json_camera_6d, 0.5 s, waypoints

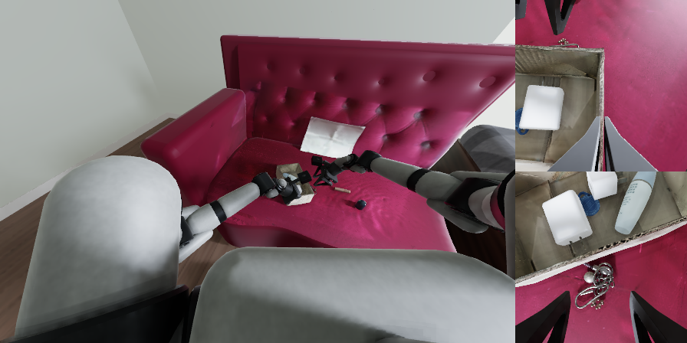R 283 43 742, -51 52 69, 19 -71 68, 50. L 180 108 670, 69 38 62, 22 71 -67, 3. Base. Camera 634, 0 -69 -72
{"right": {"position": [0.283, 0.043, 0.742], "rotation": [-0.839, -0.479, -0.258, 0.195, -0.706, 0.680], "gripper": 0.050}, "left": {"position": [0.180, 0.108, 0.670], "rotation": [0.690, -0.601, -0.403, 0.220, 0.705, -0.674], "gripper": 0.003}, "base": [0.000, 0.000, 0.000]}

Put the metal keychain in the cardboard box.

{"right": {"position": [0.272, 0.064, 0.760], "rotation": [-0.840, -0.476, -0.263, 0.188, -0.708, 0.681], "gripper": 0.051}, "left": {"position": [0.178, 0.110, 0.671], "rotation": [0.701, -0.589, -0.401, 0.213, 0.711, -0.671], "gripper": 0.000}, "base": [0.000, 0.000, 0.001]}
